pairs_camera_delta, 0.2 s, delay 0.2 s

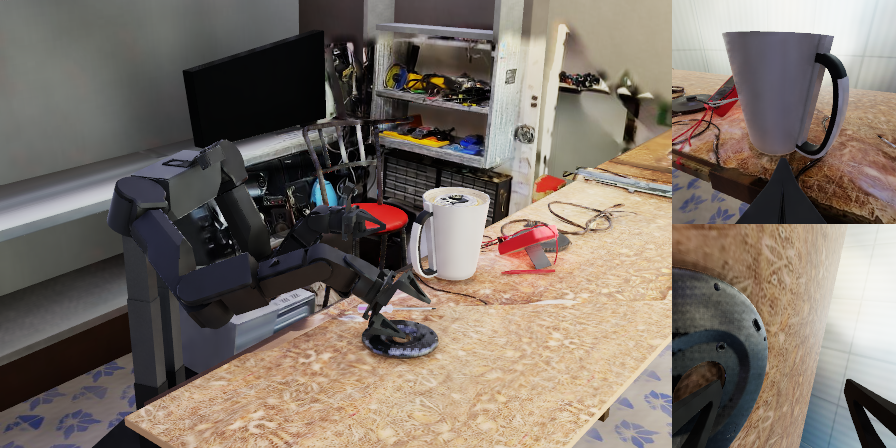R 161 194 1674, 84 54 -3, 48 -77 -42, 97. L 117 6 2056, 94 12 -32, -35 32 -88, 0. Base. Camera 820, 0 -94 -34

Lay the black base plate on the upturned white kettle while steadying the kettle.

R: position x=-41 y=-4 z=+13 rotation rx=+1.0 ry=-0.9 rz=+2.8 grip=+2 | L: position x=+0 y=+0 z=+0 rotation rx=+0.1 ry=-0.1 rz=+0.1 | base forward=+0 left=+0 turn_left=+0.0
